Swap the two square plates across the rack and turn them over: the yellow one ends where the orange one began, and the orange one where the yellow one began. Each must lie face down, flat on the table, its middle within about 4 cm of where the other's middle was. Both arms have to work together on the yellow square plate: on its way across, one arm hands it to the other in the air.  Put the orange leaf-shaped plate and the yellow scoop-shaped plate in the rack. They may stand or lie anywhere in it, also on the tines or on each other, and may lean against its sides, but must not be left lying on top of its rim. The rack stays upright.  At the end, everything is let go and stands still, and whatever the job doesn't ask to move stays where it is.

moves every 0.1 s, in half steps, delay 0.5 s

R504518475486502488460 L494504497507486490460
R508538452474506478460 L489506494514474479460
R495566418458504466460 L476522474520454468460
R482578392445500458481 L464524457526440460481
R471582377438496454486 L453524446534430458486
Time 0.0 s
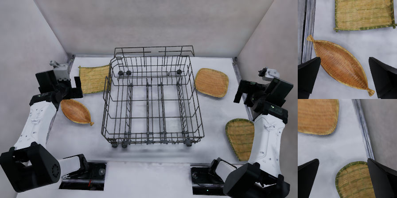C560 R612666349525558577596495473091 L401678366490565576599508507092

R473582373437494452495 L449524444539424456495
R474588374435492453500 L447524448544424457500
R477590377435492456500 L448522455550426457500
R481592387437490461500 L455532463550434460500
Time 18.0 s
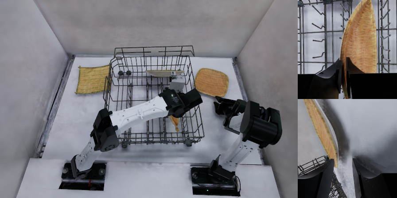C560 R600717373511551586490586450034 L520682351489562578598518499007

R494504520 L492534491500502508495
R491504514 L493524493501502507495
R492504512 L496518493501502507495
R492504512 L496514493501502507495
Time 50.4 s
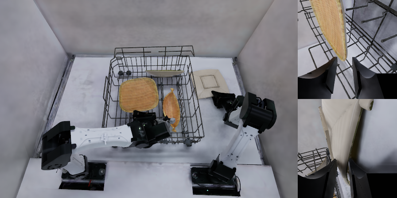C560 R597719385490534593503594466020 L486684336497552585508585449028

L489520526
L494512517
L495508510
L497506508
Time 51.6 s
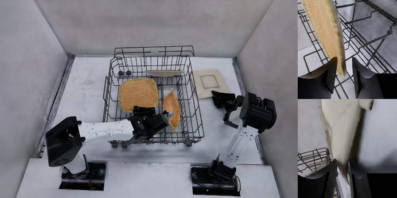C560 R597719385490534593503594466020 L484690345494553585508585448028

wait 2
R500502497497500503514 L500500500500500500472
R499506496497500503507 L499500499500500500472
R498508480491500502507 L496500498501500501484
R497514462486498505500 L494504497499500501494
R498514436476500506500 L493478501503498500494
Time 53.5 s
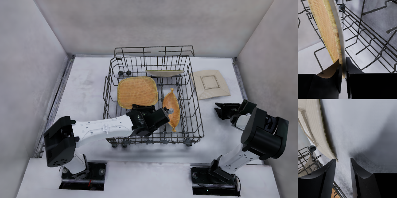C560 R597716360499568574500574432027 L483676346491553584507585447006

R490354577562482503500 L384386566561434419495
R490354577562482503500 L387400566566436409495
R490352577562482503500 L387418566568438405495
R491356576561482501500 L391440562568444402495
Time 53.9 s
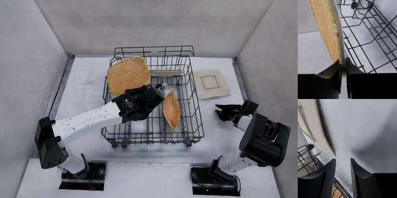C560 R597716358498570571499571430027 L472658356481545587537586464006

R487370569557482502500 L401452564568450399495
R482400552548482505500 L418458565574460394495
R477436534535482506500 L431454567578466390495
R478456523527484505500 L441450565584474387495
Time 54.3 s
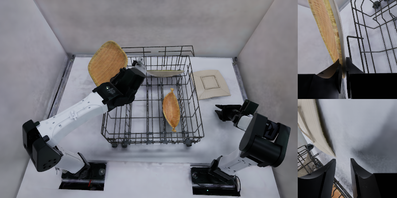C560 R597715358498570572499572430027 L457652366470538588567574491006

R481466518521484502500 L451442567590478385495
R485474514517488501500 L459434568593486382495
R490484509511490498500 L466426569597490381495
R494492505507494499500 L473418568600498381495
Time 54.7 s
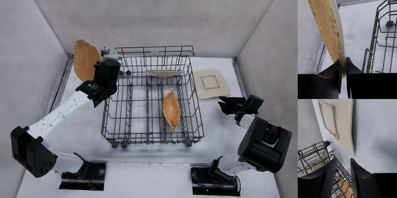C560 R598702365498557582500582443027 L436656375458533585589536530006

L480410567603502381495
R499506499 L486404565604510383495
R500510497 L492402565604514383495
R502512496 L497414562597520389495
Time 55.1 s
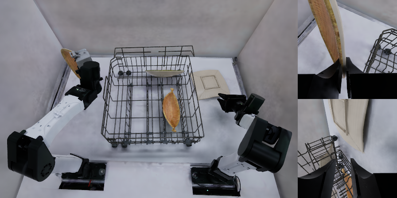C560 R596698367493550586502587450027 L424663383460531586586482547006

R502512496 L503426557589524396495
R502510496 L509424549584526409495
R502508496 L513416540581526420495
R502506496 L513422534575522439495
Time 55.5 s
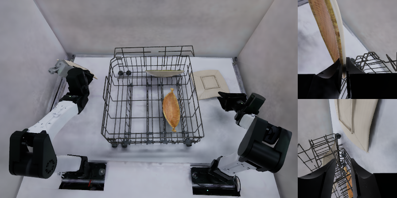C560 R596696368491547588503588453027 L417668390467522592559428538006

R500506497 L512432527570518455495
R500506497 L509468519554512472495
R500506497 L507502507539506486495
R500506497 L504512496524504494495
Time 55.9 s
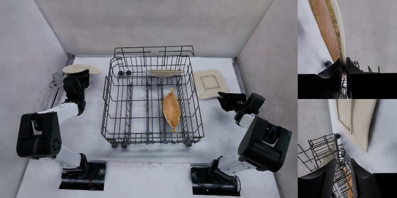C560 R596697368491548587502588452027 L414678397478517596519404521006

R500506497 L505510493517502498495
R500506497 L505510490509502498495
R500506497 L506544486492502497495
R500504497 L505572482476502495495
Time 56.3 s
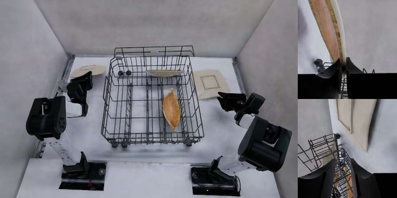C560 R596697368491548587502588452027 L415691400484513598501401513006

L507598478463502493495
L507614478456502494495
L508636473445502493495
L508644473444502492495
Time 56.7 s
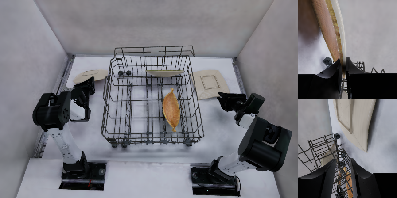C560 R596697368491548587502588452027 L415697398484512598500401512007

L507652472439502493495
L507650472439502493494
L508650468439502493494
L509648465439502493494
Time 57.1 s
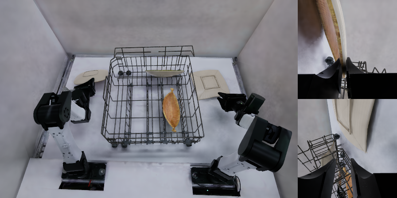C560 R596697368492549587502587451027 L415698398484513598499401513007

L507648463439502493494
L507648463441502495494
L507648463441502495494
L507646463441502495494
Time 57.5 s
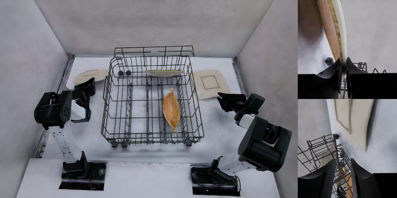C560 R596698368491549587502587451027 L415698399484513598498401513007

L507634463444502495493
L507616466449502495491
L506600468455502495489
L505594471458502495488
L505592471458502495488
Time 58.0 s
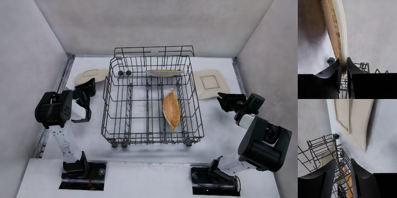C560 R596698368491549587502587451027 L415702399484516597498401516010

L505590471459502497490
L504580472462502497486
L504572475466502499485
L504568475468502497485
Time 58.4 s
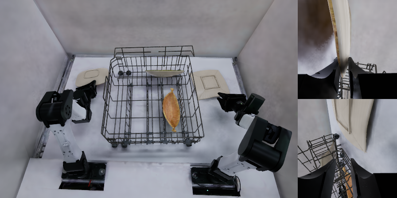C560 R596698368491549587502587451027 L415705398485520597497402520013

L502564476470500497484
L502554479475500499483
L501542483480500499482
L501534486484500501481
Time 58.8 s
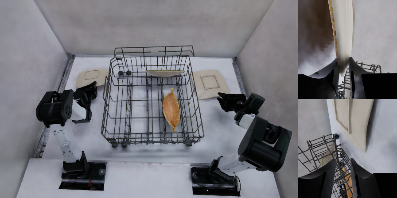C560 R596698368492549587502587451027 L416709398485526596497403525017

L501532486484500501481
L501530486484500501490
L501530486484500501490
L501530486486500499490
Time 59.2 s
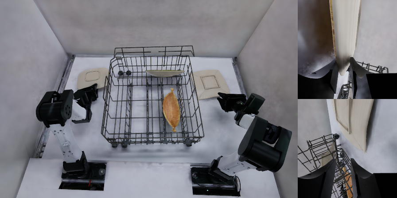C560 R596698368492549587502587451027 L416713396486532594496405532020

L500528489487500501490
L500526489487500501490
L500526492487500501490
L499526490487500501490
L499526490487500501490
L500528489487500501490
L502526490487500501490
L502526490487500501490
L502526490487500501490
L502526490487500501490
L500526492487500501490
L499528490486500499514
L499530487486500499508
L501532472480500499506
L504504472490500498500
L508508444480500496500
L510512420472500496500
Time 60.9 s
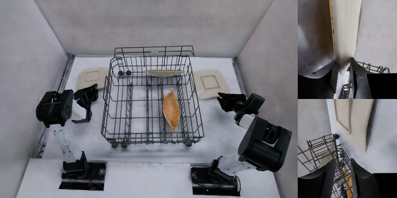C560 R596698368492549587502587451027 L416714396486533593496406533021

L512492418468498494500
L510472425468498494500
L508430447479498495500
L507386469493498495500
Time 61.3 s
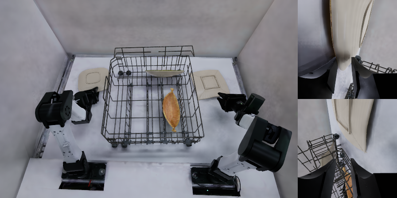C560 R596698368492549587502587451027 L417718391486542590496409542025

L504350504519496497500
L501318545541496497500
L498330572552494498500
L498348586555494498500
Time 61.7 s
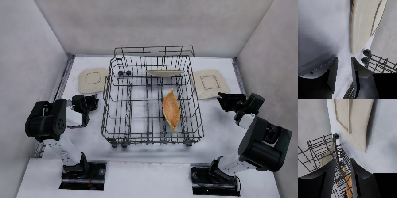C560 R596698368492549587502587451027 L418718377487558581495418557026

L498358589557494497500
L498358592558494498500
L497354598561494498500
L497352600564494498500
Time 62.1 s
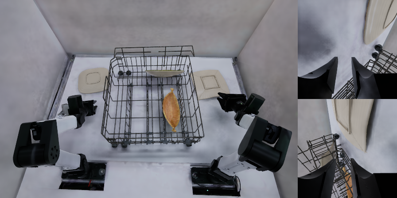C560 R596698368492549587502587451027 L419713365488571570496430571026

L496356596562494497500
L494374582555494498500
L493404563545496499500
L495430548535498500500
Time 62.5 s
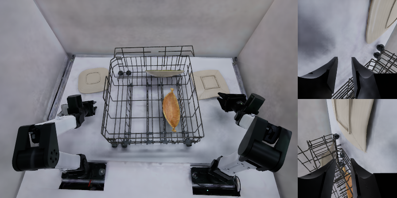C560 R596698368492549587502587451027 L419714364488573568496432573026

L498450537528500501500
L497458530524500502500
L499464525521500502500
L499472520515500502500
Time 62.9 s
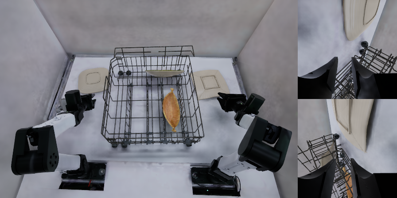C560 R596698368492549587502587451027 L419702372487562577493422562026

L501482513511502500500
L501490507506502500500
L501496504
hold
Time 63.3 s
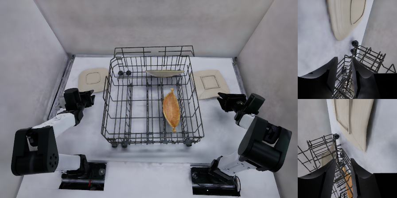C560 R596698368492549587502587451027 L418698375487556582493417556026

L501506499
L501506499
L501506499
L501506499
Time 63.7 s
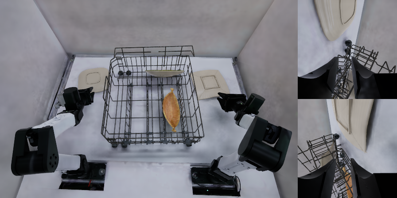C560 R596698368492549587502587451027 L418695377486552585493414551026

L500506497
L499504499
hold
hold
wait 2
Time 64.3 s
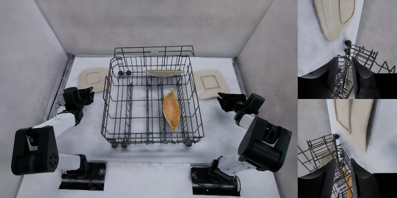C560 R596698368492549587502587451027 L419695377487552585493414551026

hold
hold
hold
hold
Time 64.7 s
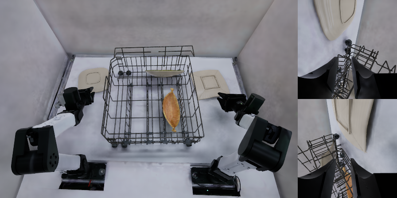C560 R596698368492549587502587451027 L419696377487552585494414551026

hold
hold
hold
hold
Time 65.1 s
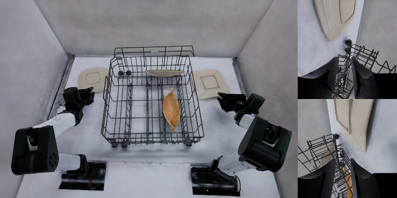C560 R596698368492549587502587451027 L419696377487552585494415552026

hold
hold
hold
hold
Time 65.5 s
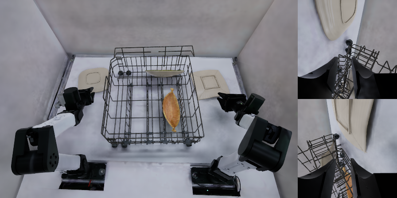C560 R596698368492549587502587451027 L419696377487552584494415552026

done
